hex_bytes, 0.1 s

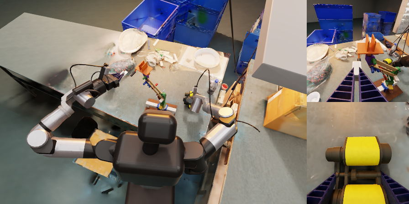R 337 1201 694, 11 78 62, 99 -1 -16, 89. L -182 798 641, 62 22 75, 78 -6 -62, 10. Camera 1221, 1 87 49, 100 -1 0

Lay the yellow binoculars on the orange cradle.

8337FA7AA8037F780189B800800800800800800FFF
